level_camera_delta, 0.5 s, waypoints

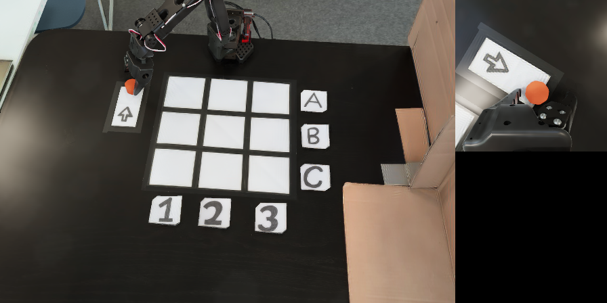R -210 767 623, -31 93 -17, -45 1 89, 58. Camera 787, 1 86 51, 100 -1 0

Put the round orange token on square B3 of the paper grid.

R502504498499500501499
